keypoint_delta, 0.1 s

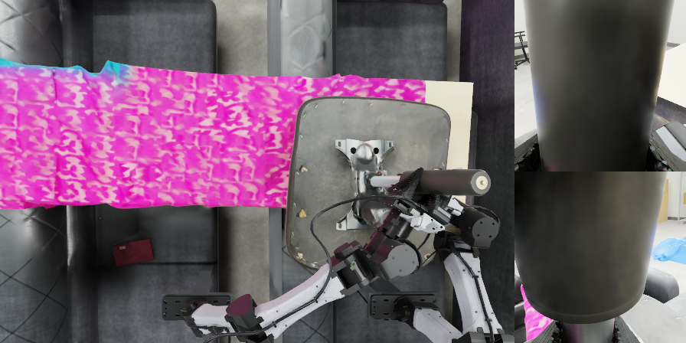R 361 927 -62, -89 -5 46, 45 15 88, 27. L 381 831 -50, 56 4 83, 82 13 -56, 49. Camera 1211, 4 100 -4, 100 -4 0

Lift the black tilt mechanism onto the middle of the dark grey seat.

R503501499513505530490495482 L495503499467490523536503476
